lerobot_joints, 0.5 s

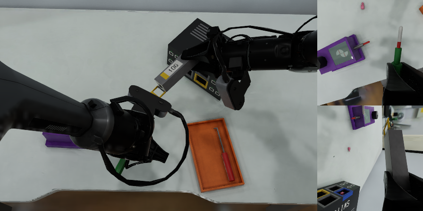R joints 9 119 -55 -80 -54 -58, 378 -71 213, 27 86 -44, 15 42 90, 24. L joints -60 118 -53 47 30 -75, 231 47 119, 31 6 -95, -41 -89 -19, 15. Camera 1 0 707, 48 -1 -88, 0 -100 1
{"right_j1.pos": 8.7, "right_j2.pos": 119.4, "right_j3.pos": -55.3, "right_j4.pos": -79.8, "right_j5.pos": -54.1, "right_j6.pos": -58.3, "right_grip.pos": 24, "left_j1.pos": -59.9, "left_j2.pos": 118.4, "left_j3.pos": -52.8, "left_j4.pos": 46.6, "left_j5.pos": 29.8, "left_j6.pos": -75.1, "left_grip.pos": 16}

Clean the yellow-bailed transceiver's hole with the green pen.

{"right_j1.pos": 9.8, "right_j2.pos": 119.6, "right_j3.pos": -53.3, "right_j4.pos": -80.9, "right_j5.pos": -54.5, "right_j6.pos": -57.8, "right_grip.pos": 0, "left_j1.pos": -59.2, "left_j2.pos": 106.2, "left_j3.pos": -43.4, "left_j4.pos": 55.4, "left_j5.pos": 28.5, "left_j6.pos": -62.7, "left_grip.pos": 0}
